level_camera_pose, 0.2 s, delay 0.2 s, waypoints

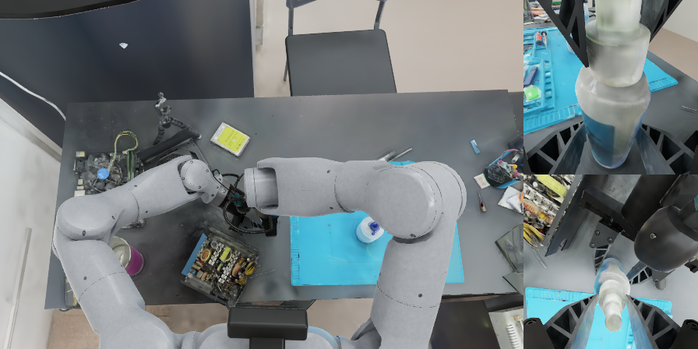R 9 1070 241, 0 100 1, -9 -1 100, 26. L 11 1157 242, 80 50 -33, -38 0 -92, 41. Camera 1197, -1 95 31, 100 1 0
R502768310500600501491499600026 L503789310580550467462500408041

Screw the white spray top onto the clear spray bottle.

R502768310500600500517500599000 L503789310580550467461500408038
